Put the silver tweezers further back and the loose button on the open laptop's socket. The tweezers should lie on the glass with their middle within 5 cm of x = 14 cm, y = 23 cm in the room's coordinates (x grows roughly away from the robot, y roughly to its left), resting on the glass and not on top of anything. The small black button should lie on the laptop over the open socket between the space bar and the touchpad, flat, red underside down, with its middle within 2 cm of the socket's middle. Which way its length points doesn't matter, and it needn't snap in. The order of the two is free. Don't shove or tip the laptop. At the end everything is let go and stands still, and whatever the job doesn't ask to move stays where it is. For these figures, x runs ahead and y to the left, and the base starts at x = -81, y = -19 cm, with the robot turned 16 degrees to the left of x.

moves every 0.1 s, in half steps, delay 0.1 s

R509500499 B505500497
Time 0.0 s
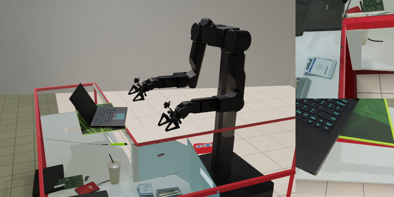C519 R470678762417552477465485592099e578656812 L519679641424555464465512593099e631656675

R518498498 L500504506 B510500495
R524498499499498502500 L500504506 B515501494
R522494498 L500504506 B518501493
R521490495499496502500 L500504506 B520501493
R522490493 L500504506 B520501493
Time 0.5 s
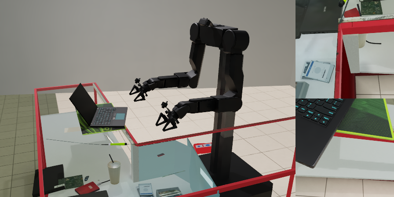C519 R471679764418552478465485593099e579656812 L514679642424555465466512593099e627656674

R522494491 L500504504 B520501493
R523494489 L501502504 B520502493
R525494490499496502500 B520502493
R526494488 B521502493
R525494490497496501500 B521502493
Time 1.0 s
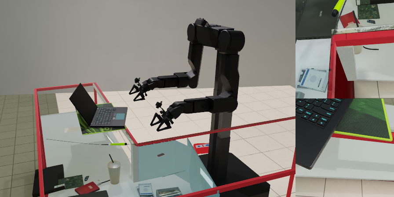C519 R471678765418552478466484593099e579656813 L507679641423555467468512594099e621656672

R525494488 B521502493
R525492489 B520502493
R525494487497496503500 B520502493
R525494487 B520502493
R525494487497496501500 B520502493
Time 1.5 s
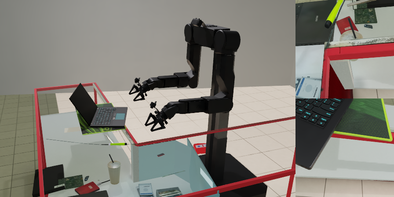C519 R471679765418552478466485593099e579656813 L498679641422555468470512595099e612656670

R525492487 B520502493
R523492487 B520502493
R525494487499496502500 B520502493
R525494487 B520502493
R524494489 B520502493
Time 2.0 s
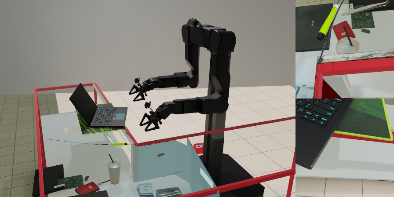C519 R471679765418552478466485593099e579656813 L492679641422555469471512595099e606656668

R524494489498496501500 B520502493
R525494487 B521502493
R524492490 B521502493
R524492488498496501500 B521502493
R525492486 B520502493
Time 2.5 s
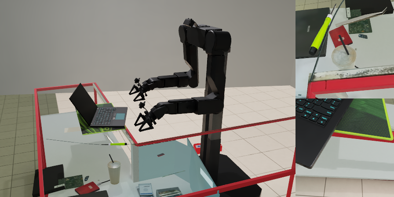C519 R471679765418553478466485593099e579655812 L483679641421555471473512596099e598656666

R524492488 B520501493
R524494490497496503500 B520501493
R524494488 B520501493
R525496490 B520501493
R524492490499496502500 B520501493
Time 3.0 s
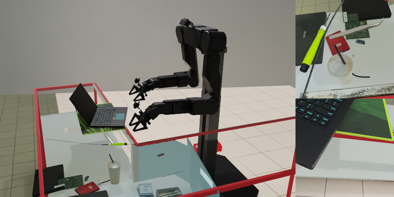C519 R471679764418552478465485593099e579654812 L475679642421555472475512596099e590656664

R524492488 B520500493
R523492490 B520500493
R525494490498496501500 B520500493
R524492488 B521500493
R523492489 B521500493
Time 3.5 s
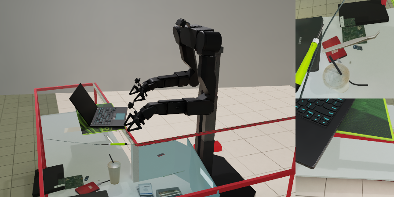C519 R471679764418553478465484592099e580653811 L467679642420555474477512596099e583656662

R523492489 B521500493
R525494490498496501500 B521500493
R523492489 B520499493
R523492491 B520499493
R523492491500496502500 B520499493
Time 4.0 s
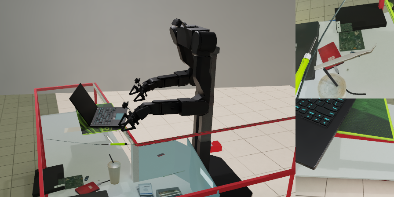C519 R471679764418553478465485593099e580651811 L460679642420555475478512597099e576656661

R525494491 B520500493
R522494493 B521500492
R522494493498496502500 B521500492
R523492491 B521500493
R524492493 B521499493
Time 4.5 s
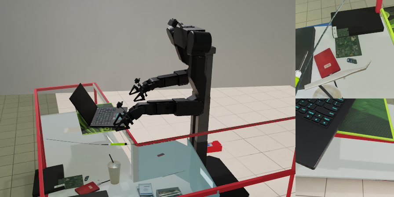C519 R471679764418553478465485593099e580650810 L452679643420555477480512597099e568656659

R524492491498496502500 B520499493
R522494492 B520499493
R522492492 B520500493
R522492492499496504500 B520500493
R524492490 B521500493
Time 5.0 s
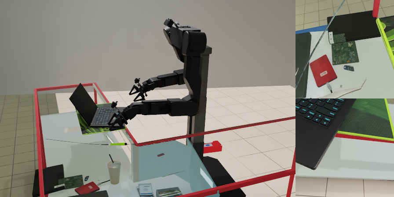C519 R471679763418553478465485593099e579648810 L445679644419555478482512598099e561656658

R523496494 B521500493
R524494492 B521499493
R521492494500496502500 B521499493
R522492492 B520499493
R521494494 B520500493
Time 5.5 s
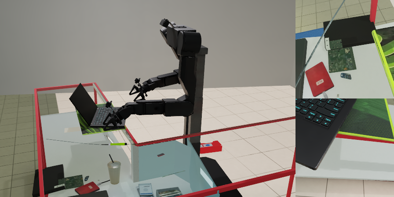C519 R471679763418552478465485593099e580645809 L436679645419555480484512598099e553656657

R522494492 B520500493
R524494492498496500500 B520500493
R522492491 B521500493
R521492493 B521500493
R521492493500496502500 B521499493
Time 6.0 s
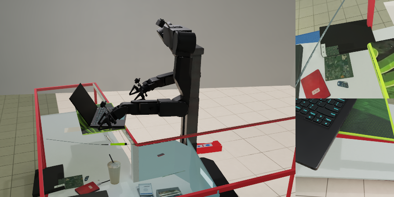C519 R471679763418553478466486593099e579642809 L428679646418555481485512598099e545656656

R523494493 B521499493
R521492495 B520499493
R513494496 B515499495
R505492497 B510499497
R499492496 B506499498
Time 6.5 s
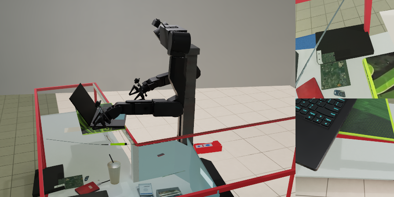C519 R471679763418553478466486593099e578639808 L421679648418555482487512598099e539656656

R499492496
R499494496
R499494496
R500496498
hold
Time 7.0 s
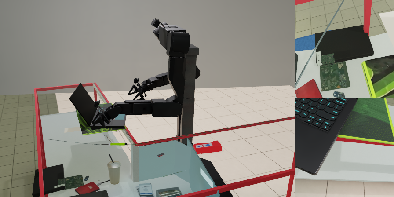C519 R470678762418552478466486593099e578639808 L420679648418555483487512598099e537656655

hold
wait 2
L513498492496516487495
L526496485491532475495
L530482460483536475492
L531480452481536475492
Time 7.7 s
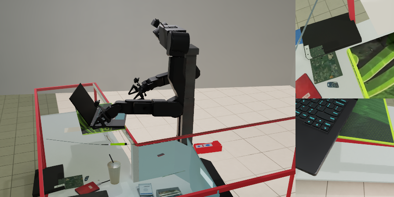C519 R470678762418552478466486593099e578639808 L424680650424565495505513599094e538654649

L527480465483538474492
L522478475485538476492
L522480469485536476492
L527484467485536474492
L525488465486536472492
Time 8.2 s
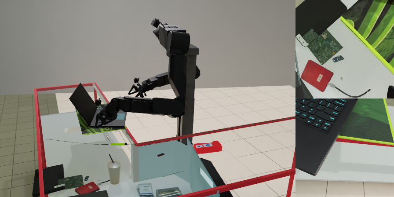C519 R470678763418552478466486593099e578639808 L433677645444582511544518588078e536643628

L527494461486536470492
L527494461486536472492
L530496460484534472492
L529496462484534470492
L529494464486536470492
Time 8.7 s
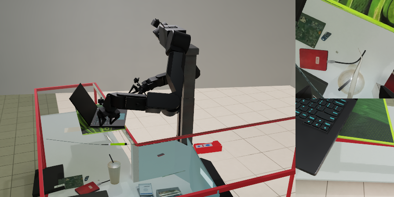C519 R470678763418552478466486593099e578639808 L441674641473595517576510564063e528630614

L523494463487528474492e458426450
L519498464489520478492e464426455
L515502466490512486493
L505504480495500495500
L503506490
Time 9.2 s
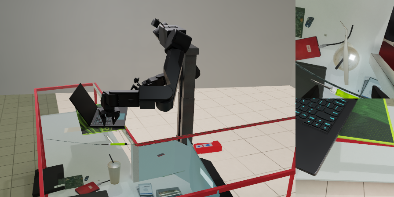C519 R470678763418552478466486593099e578639808 L446672636492599514589501546049e520617606

L503504492
L503502492
L503504492
L503504492
L503502492
L501502494
L501500494
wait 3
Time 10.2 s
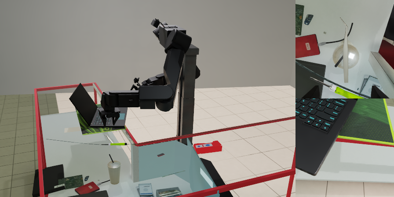C519 R470678763418552478466486593099e578639808 L446673635493599513589500546049e520617606

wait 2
L500530502
L499562504500498500500
L502572512505496497500
L502558527506498497500e492520517
L499546524e490514513
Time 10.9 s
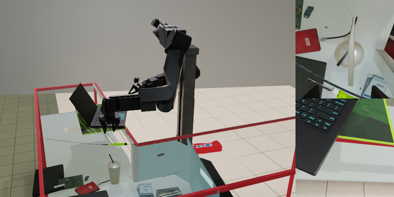C519 R470678763418552478466486593099e578639808 L446682633492599511587501549049e520619608

L503542510
L498536512
L497532522
L499528524
L499520520
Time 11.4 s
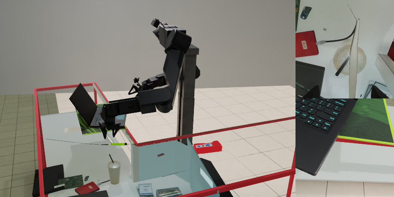C519 R470678763418552478466486593099e578639808 L446690632492599510587502549049e519621609

L502520518
L499520520
L501522522
L501524522
L501520520
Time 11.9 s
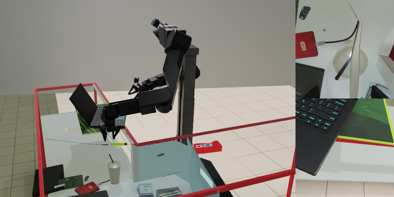C519 R470678763418552478466486593099e578639808 L446693632492599510587502549049e518622610

L501514522
L499510522
L499510522
L499510520
L499508520
L500506516
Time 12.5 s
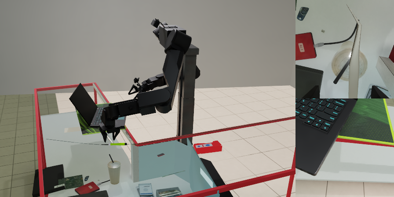C519 R470678763418552478466486593099e578639808 L446694632492599511587502549049e518622611

L500506516
L500506514
L500506514
L500506514
L502506514
L502506512
L500504514
L500506514
L500506514
L500506514
L499504508
L500504502
L500504502502500498495
L500504502502500498495
L498504500502500500492
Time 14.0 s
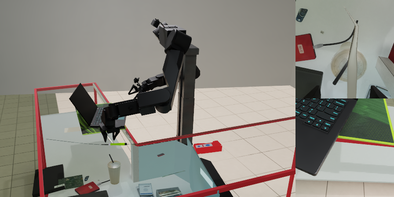C519 R470678762418552478466486593099e578639808 L446694633493599512588501548046e518623611

L496504499500498500492
L496504497500496500492
L496502497500496500492
L495502495500496502492
L496502497500496500492
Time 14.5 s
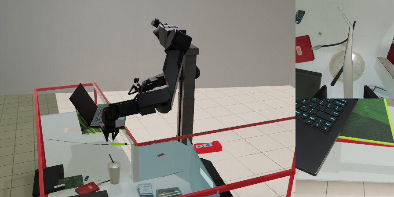C519 R470678762418552478466486593099e578639808 L446694633493599513588500547033e518623611

L497502495498496500492
L497502495500496500492
L497502495500496500492
L497502495500496500492
L497500495500496502492
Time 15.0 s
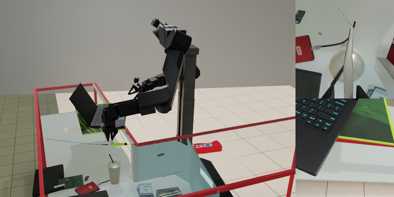C519 R470678762418552478466486593099e578639808 L446695633493599513588500547020e518623611

L499500496500498502492
L501500496500498500493
L499500494500498500495
L499500496500498500495
L499500494500498500495
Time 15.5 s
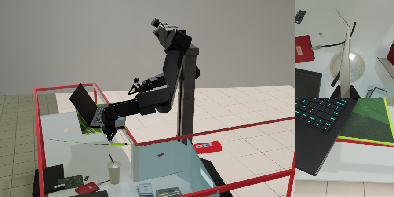C519 R470678762418552478466486593099e578639808 L446694633493599513588500547008e518623611

L499500496500498500495
L499500494500498500495
L499488496500498500506
L501476496
L482456496500488502500
L465440493499476504500
